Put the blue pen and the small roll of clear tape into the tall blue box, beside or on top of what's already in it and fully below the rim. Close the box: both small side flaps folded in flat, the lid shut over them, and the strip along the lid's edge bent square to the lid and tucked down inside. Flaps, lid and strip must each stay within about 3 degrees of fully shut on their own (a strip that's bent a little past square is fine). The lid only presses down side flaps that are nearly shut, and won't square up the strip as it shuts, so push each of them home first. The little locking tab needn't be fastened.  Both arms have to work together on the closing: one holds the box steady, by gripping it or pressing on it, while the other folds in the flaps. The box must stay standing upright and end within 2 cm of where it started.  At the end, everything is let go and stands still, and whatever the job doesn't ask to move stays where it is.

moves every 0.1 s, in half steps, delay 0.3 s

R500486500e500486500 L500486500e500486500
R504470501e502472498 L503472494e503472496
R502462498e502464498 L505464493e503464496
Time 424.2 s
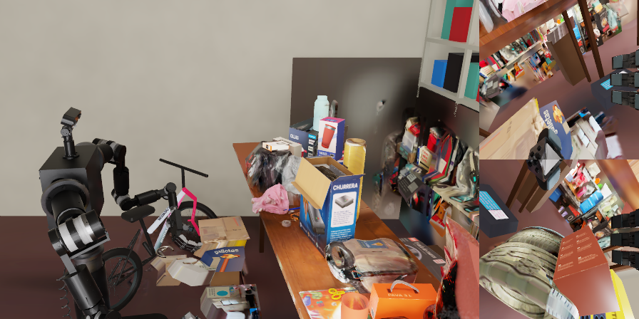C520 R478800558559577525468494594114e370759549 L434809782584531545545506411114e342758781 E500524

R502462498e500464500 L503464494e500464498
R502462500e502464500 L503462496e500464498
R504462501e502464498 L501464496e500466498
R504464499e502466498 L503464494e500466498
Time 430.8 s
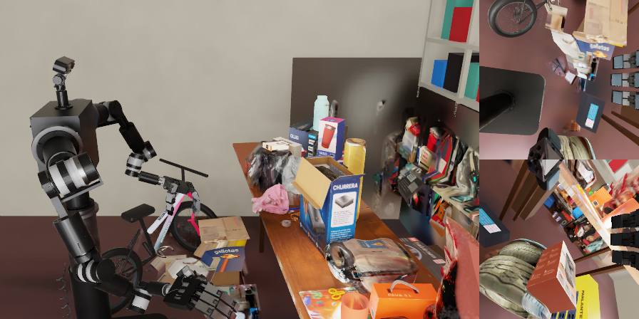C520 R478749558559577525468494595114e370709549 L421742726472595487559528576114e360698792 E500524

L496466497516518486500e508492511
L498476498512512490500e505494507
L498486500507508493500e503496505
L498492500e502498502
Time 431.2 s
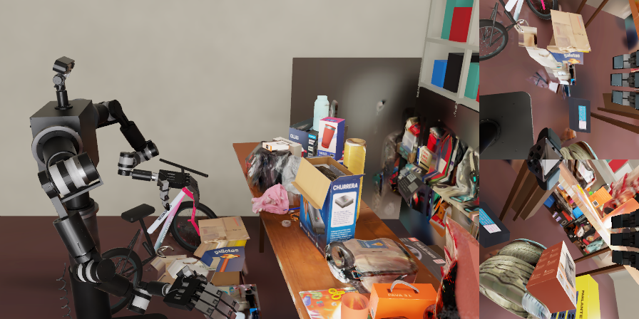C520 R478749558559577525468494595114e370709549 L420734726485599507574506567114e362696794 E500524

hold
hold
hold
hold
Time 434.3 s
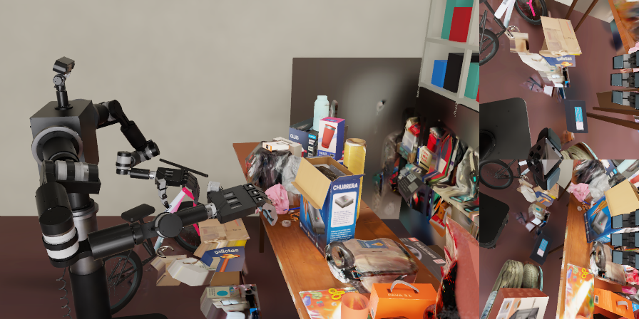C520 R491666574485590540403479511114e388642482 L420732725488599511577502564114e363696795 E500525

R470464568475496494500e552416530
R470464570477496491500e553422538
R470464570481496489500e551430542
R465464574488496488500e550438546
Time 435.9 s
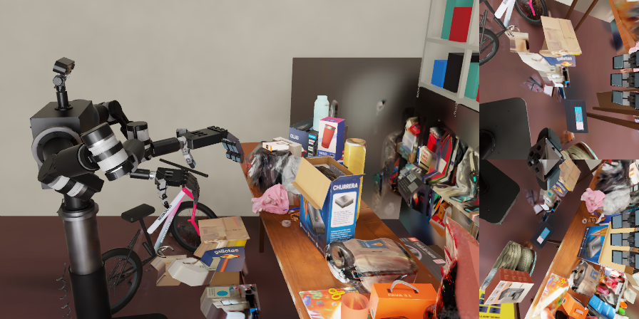C520 R467641621502600508400501504114e417599506 L420732725488599511577502564114e363696795 E500525

hold
B505499500
B510499500
B514498499
B518497499
B519497499
B519497499
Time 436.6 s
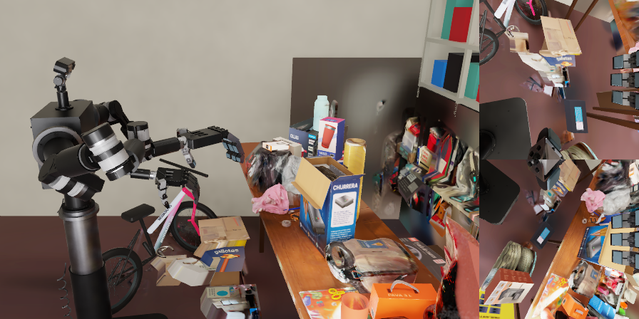C520 R468641621502600508400501504114e418599506 L421732726488599511577502564114e365696795 E500525

B519497499
B519497499
B519497499
B519497499
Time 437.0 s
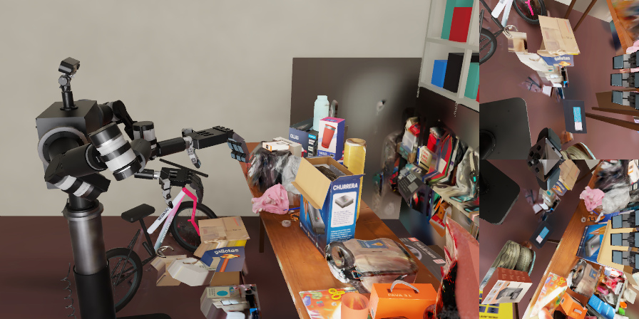C520 R473641621502600508400501504114e423599506 L426732726488599511577502564114e369696795 E500525

B519497499
B519497499
B519497498
B519497498
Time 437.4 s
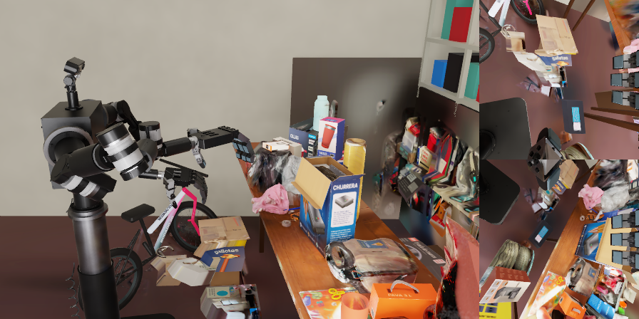C520 R478641621502600508400501504114e427599506 L431732726488599511577502564114e375696795 E500525

B519497498
B519496499
B519496499
B519496499
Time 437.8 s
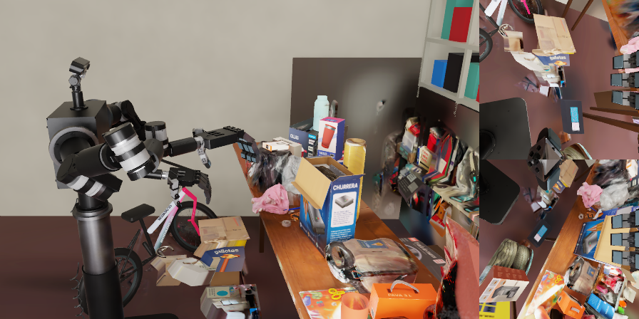C520 R482641620502600508400501504114e432599506 L436732725488599511577502564114e380696795 E500525

B519497499
B519497499
B519497499
B519497498
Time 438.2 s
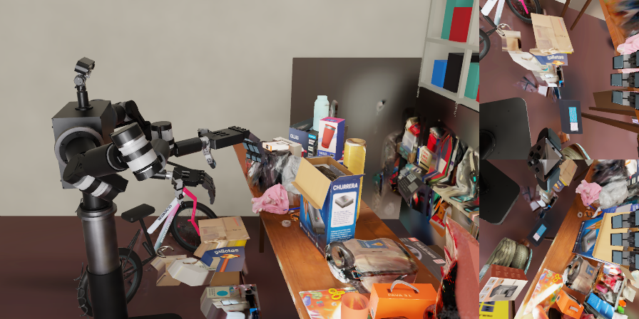C520 R487641620502600508400501504114e437599505 L441732725488599511577502564114e385696795 E500525

B519497498
B519497499
B519497499
B519497499
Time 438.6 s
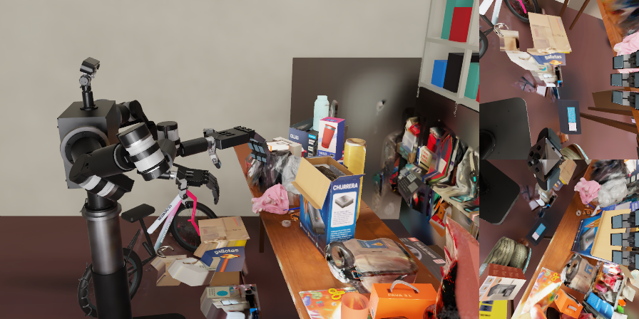C520 R492641620502600508400501505114e441599505 L446732725488599511577502564114e390696795 E500525

B519497499
B519497498
B519497498
B519497499
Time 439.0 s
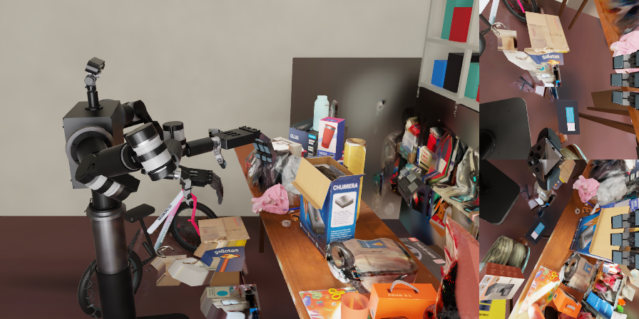C520 R497641619502600508400501505114e446599505 L451732725488599511577502563114e395696795 E500525

B519497499
B519496499
B519496499
B519496499
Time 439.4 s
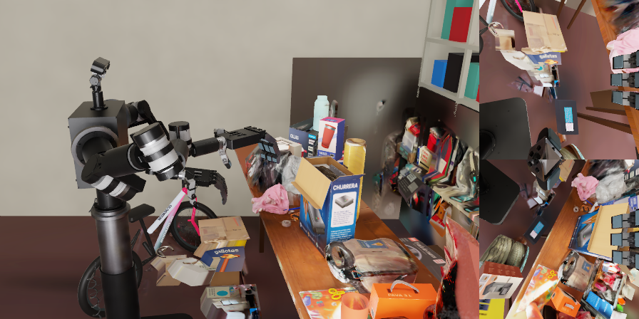C520 R502641619502600508400501505114e450599505 L456732725489599511577502563114e401696795 E500525

B519497499
B519497498
B519497498
B519497499
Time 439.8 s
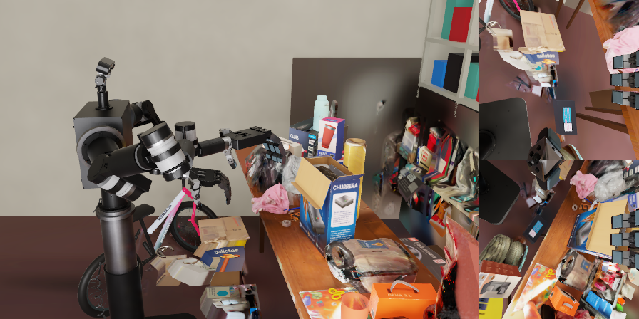C520 R507641619502600508400501505114e455599505 L461732724489599511578502563114e406696795 E500525

B519497499
B519497499
B519497498
B519497498
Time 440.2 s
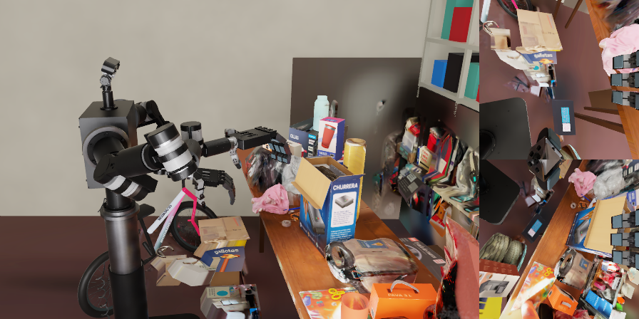C520 R511641618502600508400501505114e459599504 L466732724489599511578502563114e411696795 E500525

B519497499
B519497499
B519497499
B519497499
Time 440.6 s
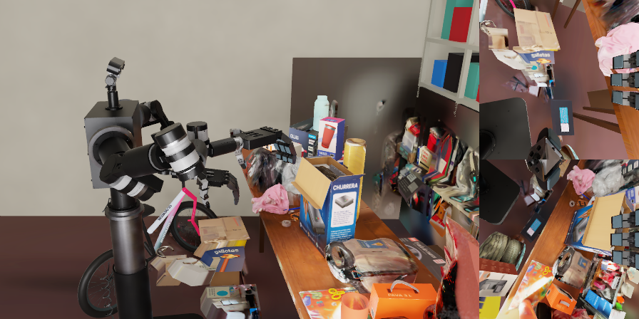C520 R516641618502600508400501506114e464599504 L471732724489599511578502563114e416696795 E500525

B519497499
B519497498
B519496498
B519496499
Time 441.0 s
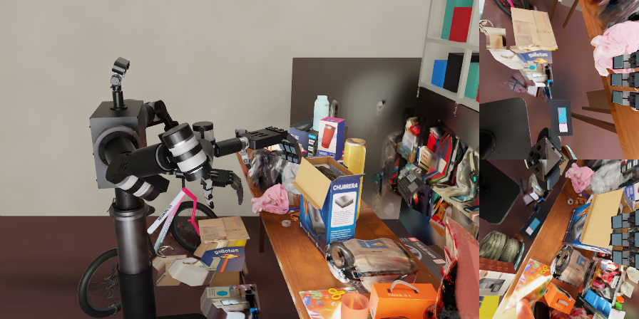C520 R521641618502600508400501506114e468599504 L476732724489599511578502563114e421696794 E500525

B519496499
B519497499
B519497499
B519497499
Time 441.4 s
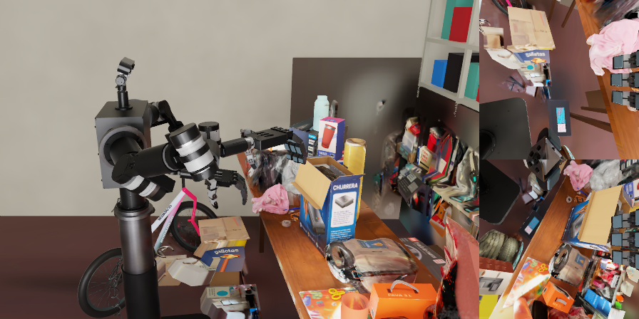C520 R526641617502600508400501506114e473599504 L481732723489599511578502562114e426696794 E500525

B519497498
B519497498
B519497499
B519497499
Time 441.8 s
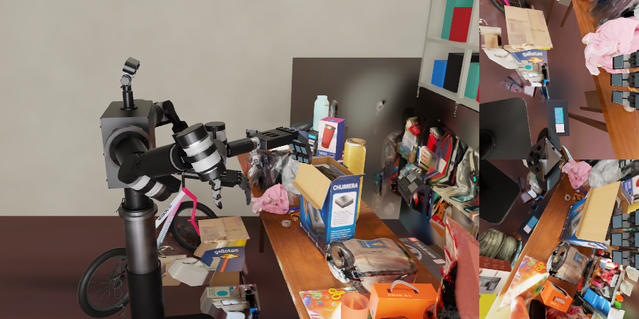C520 R531641617502600508400501506114e478599504 L486732723489599511578502562114e431696794 E500525

B519497499
B519497499
B519497499
B519497498
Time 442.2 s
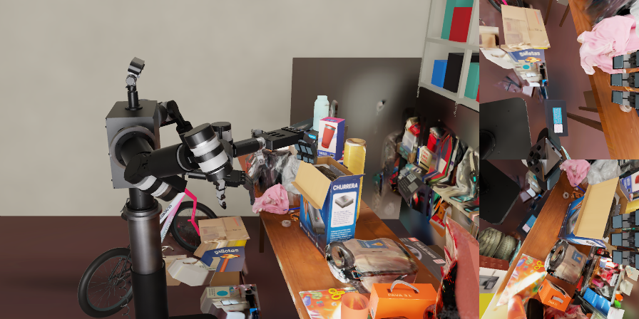C520 R535641617502600508400501507114e482599503 L491732723489599511578502562114e437696794 E500525

B519497498
B519497499
B519497499
B519497499
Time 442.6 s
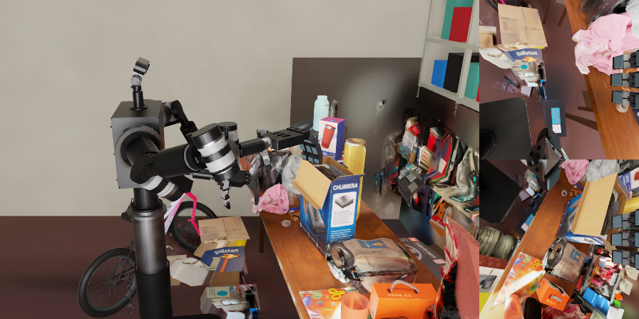C520 R540641616502600508400501507114e487599503 L496732723489599511578502562114e442696794 E500525

B519497499
B519496499
B519496498
B519496498
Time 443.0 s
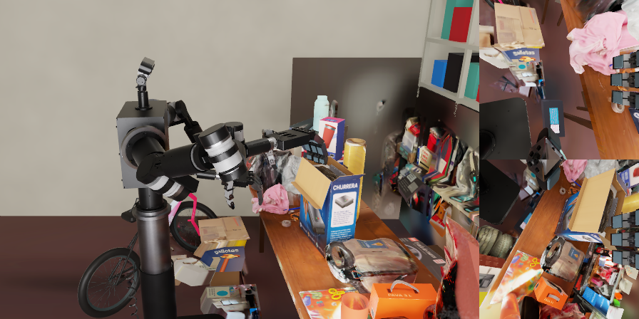C520 R545641616502600508400501507114e491599503 L501732722489599511579502562114e447696794 E500525

B519497499
B519497499
B519497499
B519497499
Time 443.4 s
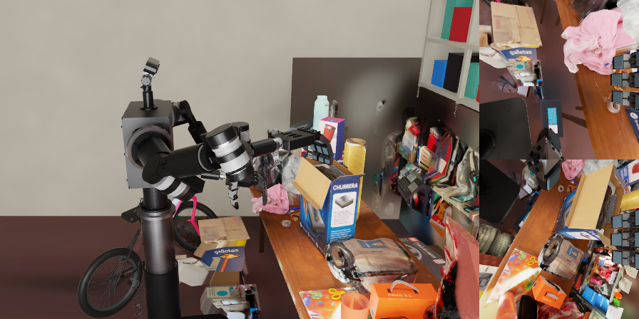C520 R550641615502600508400501507114e496599502 L506732722489599511579502562114e452696793 E500525

B519497498
B519497498
B519497498
B519497499
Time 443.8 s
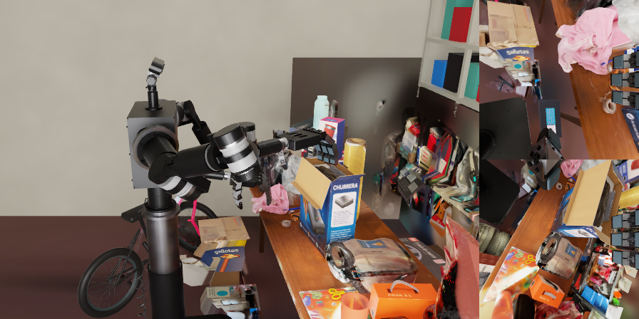C520 R555641615502600508400501507114e500599502 L511732722489599512579502561114e457696793 E500525

B519497499
B514497499
B509498499
hold
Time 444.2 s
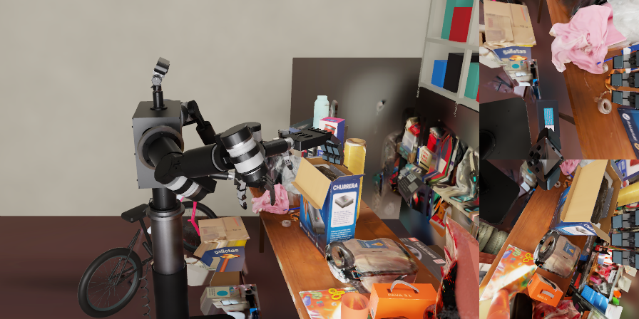C520 R559641615502600508400501508114e504599502 L516732721489599512579502561114e462696793 E500524

hold
hold
hold
L521510496500488498492
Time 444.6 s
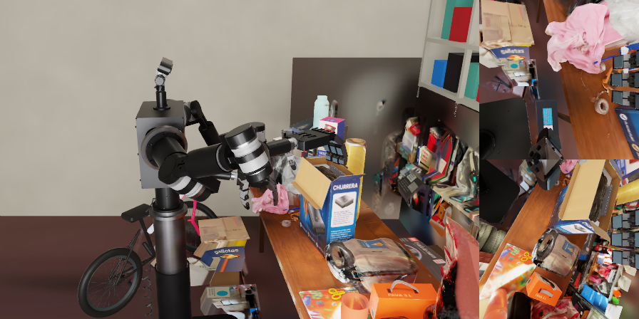C520 R561641614502600508400501508114e507599502 L519732721489599512579502561114e464697790 E500524

L541520494500474496492
L549524491501468494494
L551524489501468492491
L551524489499468492494
L553522490499468492491
L551524491501468494493
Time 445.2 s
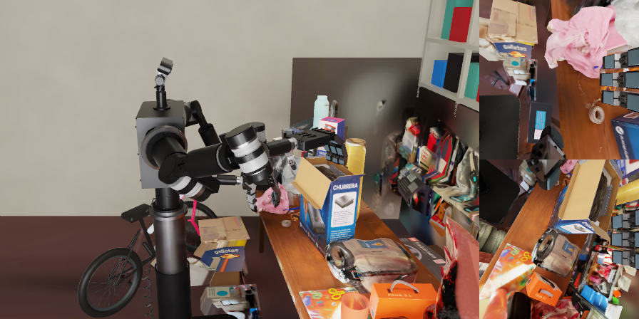C520 R561641614502600508400501508114e507599502 L528736720491599511564498576099e464700778 E500524

L553524490501466494490
L551524489501466494494
L551522489501468492491
L549520489501470494495
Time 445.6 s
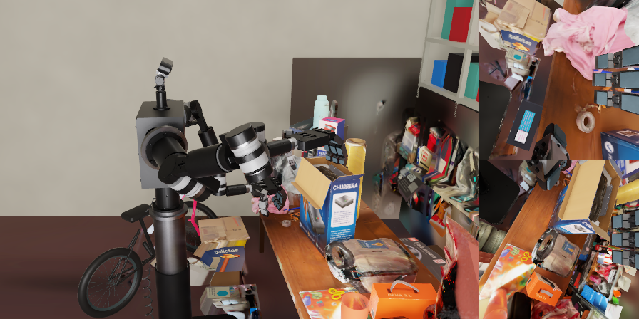C520 R561641614502600508400501508114e507599502 L540742719493599508543495590081e464700759 E500524

L547518489501472494492
L527510493500484496500
L505500494
hold
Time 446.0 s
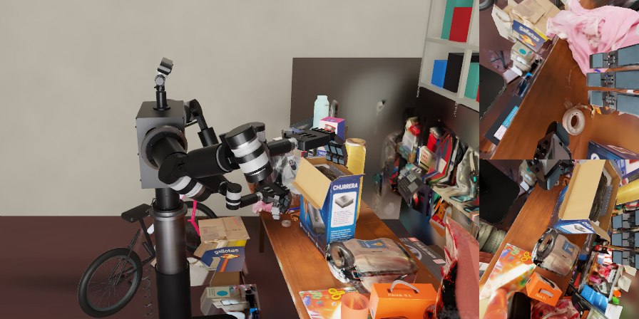C520 R561641614502600508400501508114e507599501 L550747717497600507521493598065e467695740 E500524

hold
hold
hold
L512516503
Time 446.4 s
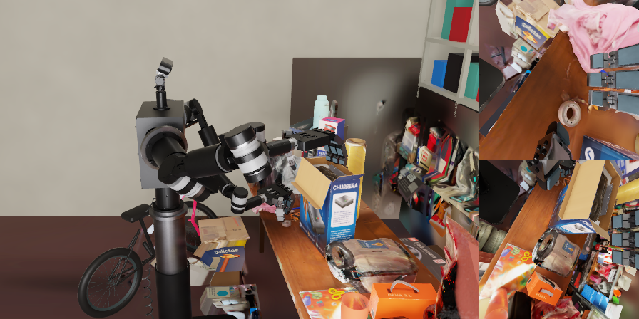C520 R561641614502600508400501508114e506599501 L552747716498600508520493598064e469690731 E500524

L522532504
L520536502
L516534500
L508528499
L501522494
L500516498
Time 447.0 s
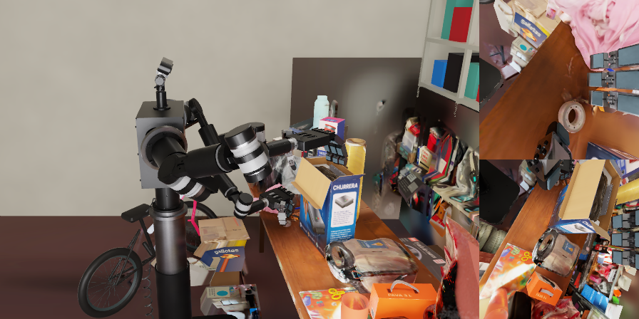C520 R561641614502600508400501508114e506600501 L555755718498600507519493598064e471686726 E500524

L500508500
L498504502500500502484
R500496500 L498504502500500502483e497510508
hold
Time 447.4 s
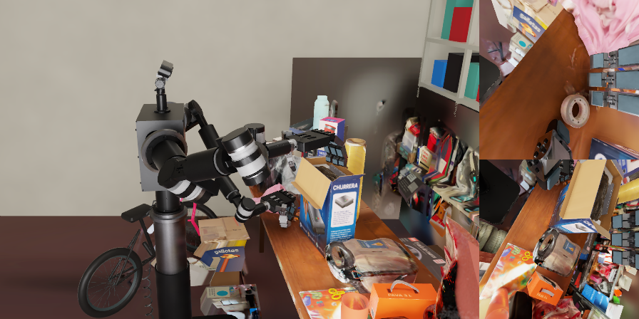C520 R561642613502600508400502509114e505601501 L557756715499600507520494598064e472684721 E500524

hold
hold
hold
hold
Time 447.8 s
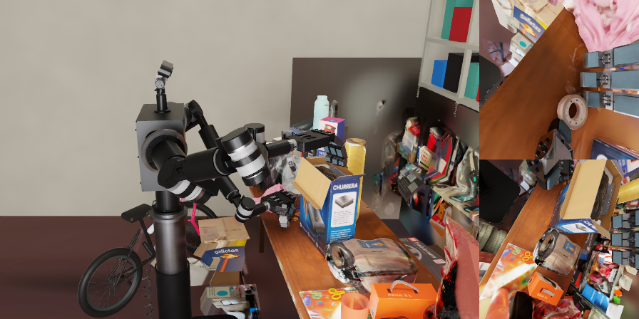C520 R561642613502600508400501508114e505601501 L556756715499600506520494598046e472685722 E500524

L498502500502500502490
L498502500502500500490
hold
hold
Le497506508
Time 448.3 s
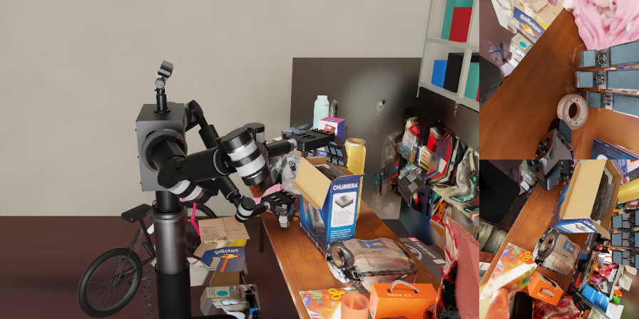C520 R561642613502600508400501508114e505601501 L556757715498600507520494598037e472685721 E500524

Le497508508
hold
Le503502506
Le503504508
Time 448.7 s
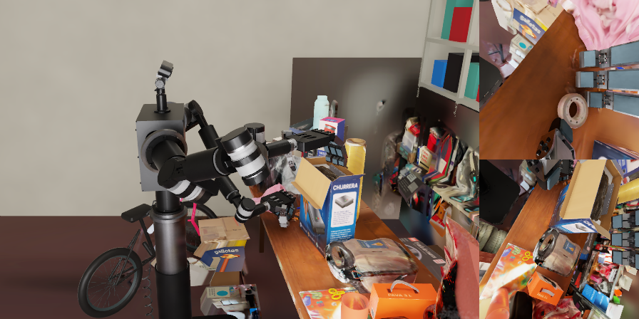C520 R561642613502600508400501508114e505601501 L556757716498600508520493598036e471685721 E500524

L492482501e495542554
L486466501e490560577
L484462502
L484460502
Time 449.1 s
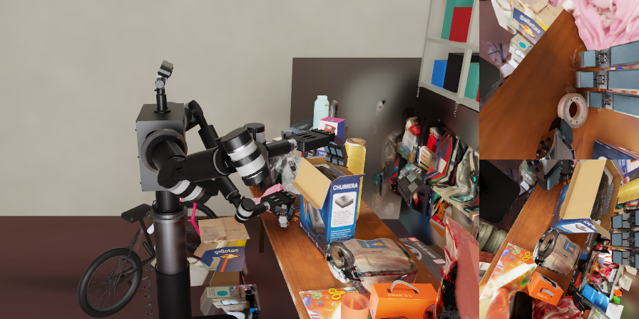C520 R561642613502600508400501508114e505601501 L556755716497600509520492598036e471687723 E500524

L492476503
L500492504
L502498504
L502498502
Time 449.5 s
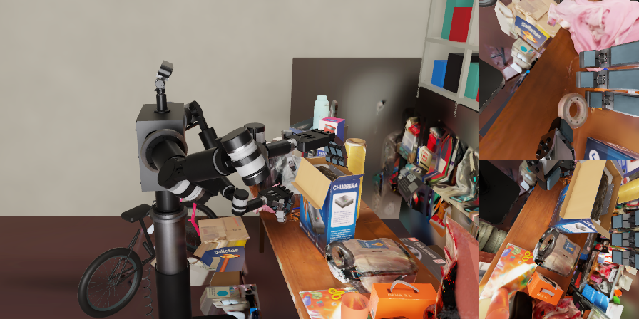C520 R561642613502600508400501508114e505601501 L552748715497600508521493598036e469694733 E500524

L502498502
L504496502
hold
hold
hold
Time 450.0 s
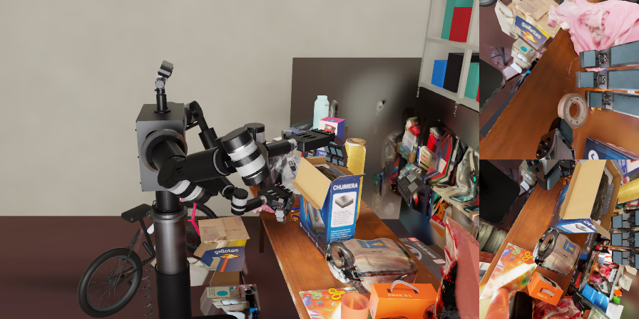C520 R561642613502600508400501508114e505601501 L552749716497600508520493598036e469695734 E500524

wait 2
L477478494500506502500
L453456485500514504500
L440442480500518504500
L430430477499520506500
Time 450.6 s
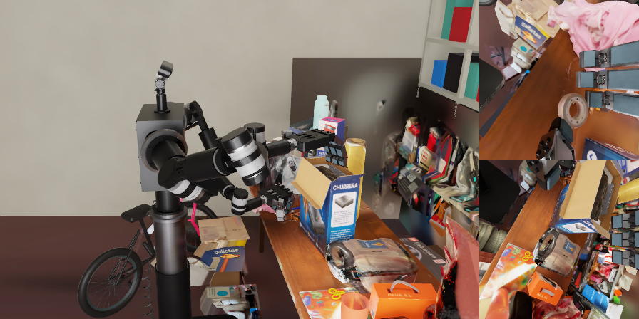C520 R561642613502600508400501508114e505601501 L550746715497600508522493597036e468696737 E500524

L441420482499520506500
L454412481500520504500
L474400481500520504500
L490394483500518504500
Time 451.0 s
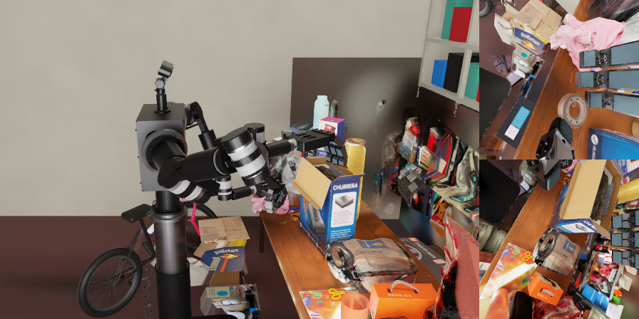C520 R561642613502600508400501508114e505601501 L537731711493599509536494593036e467700746 E500524

L503392486500516502500
L513396487498516504500
L517392488498516504500
L519392488500514502500
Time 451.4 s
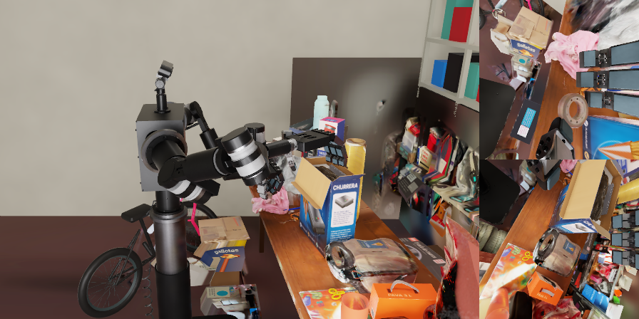C520 R561642613502600508400501508114e505601501 L533709707491599512549494587036e472698748 E500524

L519392488500514502500
L520392486498516504500e572426481
L524392484498516504500e580412486
L525394486502516502500
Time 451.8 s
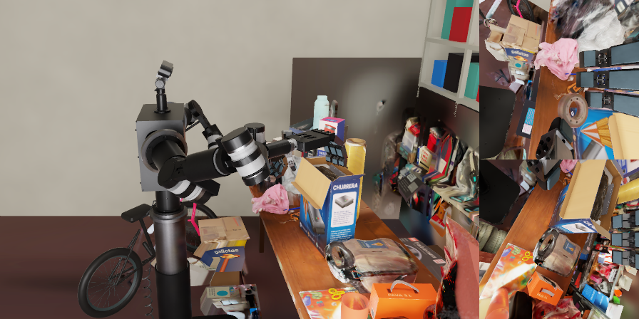C520 R561642613502600508400501508114e505601501 L537687706490599513558495581036e483688745 E500524

L540402480500516502500
L557410472500516504500e554412499
L574434467500514504500e551416513
L588450465500512502500
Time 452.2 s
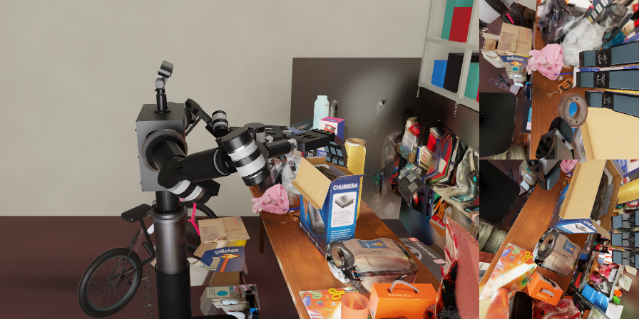C520 R561642613502600508400501508114e505601501 L543665702488598514567497574036e496673742 E500524

L594472461502510502500
L599488458502508502500e519458506
L597496458500508502500e518456504
L601496460500510502500
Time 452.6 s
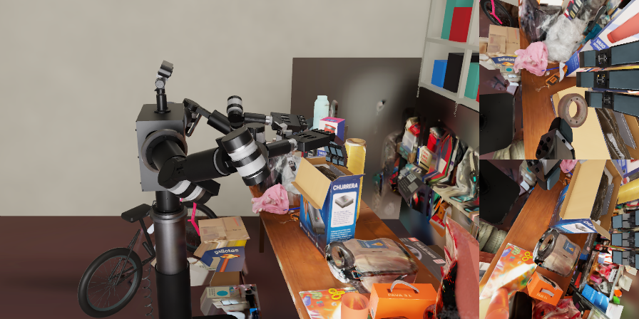C520 R561642613502600508400501508114e505601501 L562654695487598516574499568036e503660742 E500524

L599500460500508502500
L593502459500508502500
L578518466500506502500
L561534472500504500500
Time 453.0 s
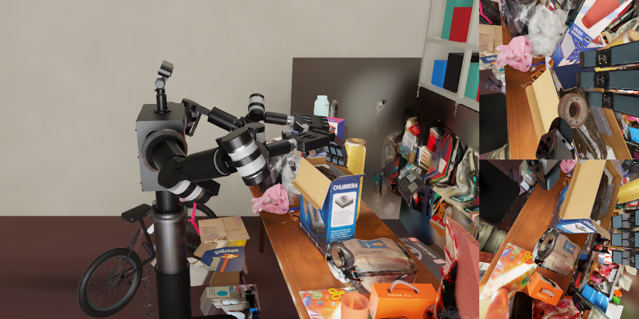C520 R561642614502600508400501508114e505601501 L583654686486598517578500563036e506652741 E500524

L534546485
L513552493
L504556498
L500554500
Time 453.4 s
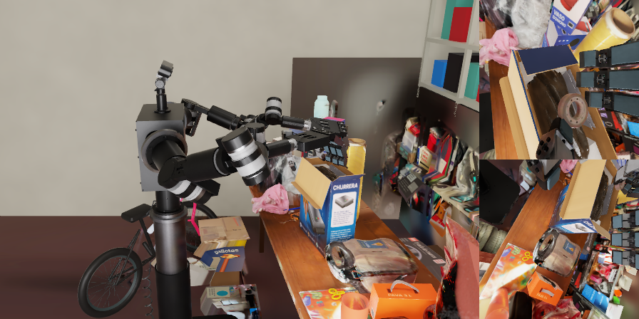C520 R561642613502600508400501508114e505601501 L596660680486598517580501560036e505650737 E500524

L498530500
L500508500
hold
hold
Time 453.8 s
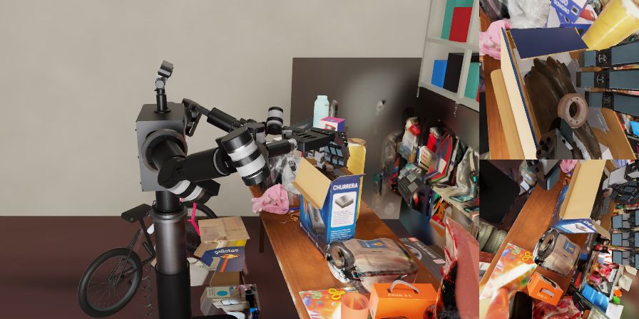C520 R561642613502600508400501508114e505601501 L596671680486597518580501560036e504654737 E500524

hold
hold
L500500500500502500522
L500500500500502500522
L500502500500500500506
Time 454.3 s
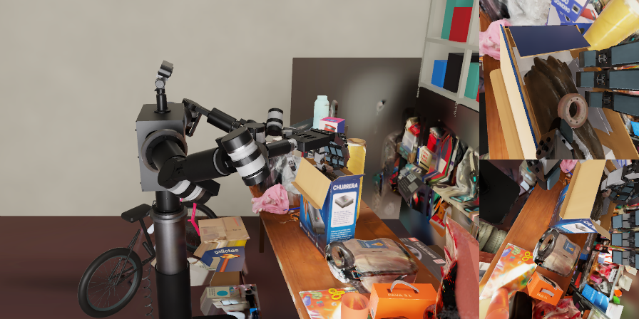C520 R561642613502600508400501508114e505601501 L596670680486597518580500560036e504655737 E500524

hold
hold
hold
hold
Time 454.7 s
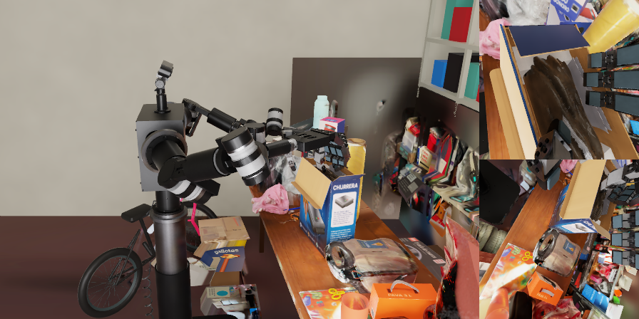C520 R561642613502600508400501508114e505601501 L596670680487598517580501560056e504654737 E500524

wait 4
L500472500
L500444500
L487432513
L470430519498502502500
L442454536
L422480553496502502500
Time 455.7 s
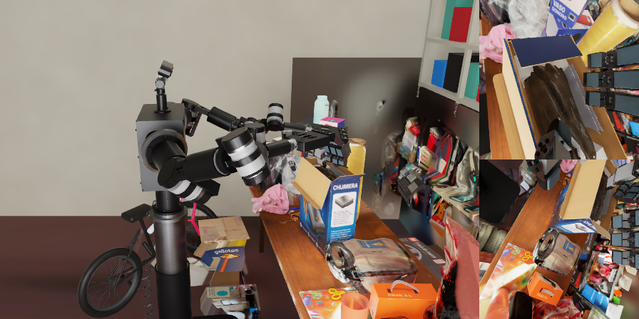C520 R561642613502600508400501508114e505601501 L595660680487597518580500559056e505652739 E500524

L414496560496502504500
L412498560496502504500
L412498560494502501500
L416500560496502502500e511500569
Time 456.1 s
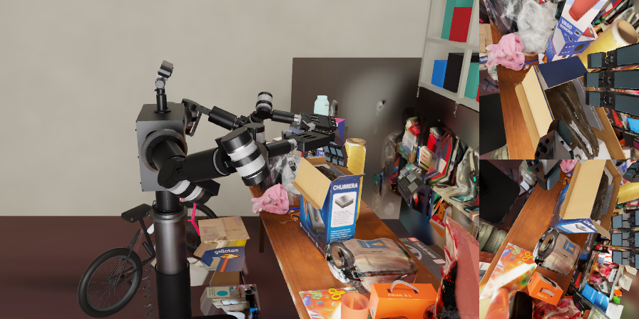C520 R561642613502600508400501508114e505601501 L580653690486598515581503558056e508653747 E500524

L415510562496502504506e510496577
L417516564496504502506
L425534563494504501512
L431552564494504503512
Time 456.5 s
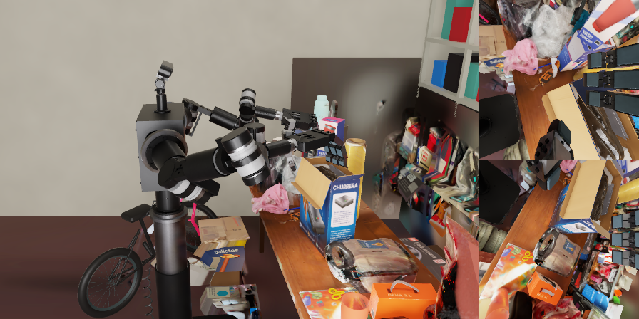C520 R561642613502600508400501508114e505601501 L562652702485598512583506556061e508657761 E500524

L442568561494506503518e484498623
L452578558494506503514e488382684
L466586559499502508517
L484550539504500504512e474418580
